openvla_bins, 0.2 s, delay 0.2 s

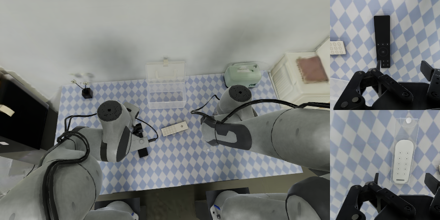R 239 75 911, 1 38 93, -100 -4 3, 88. L -166 117 855, -3 34 94, -96 25 -12, 78. Camera 950, 0 -41 -91

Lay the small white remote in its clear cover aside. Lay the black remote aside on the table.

128 128 129 127 127 128 255 132 132 136 125 128 126 228
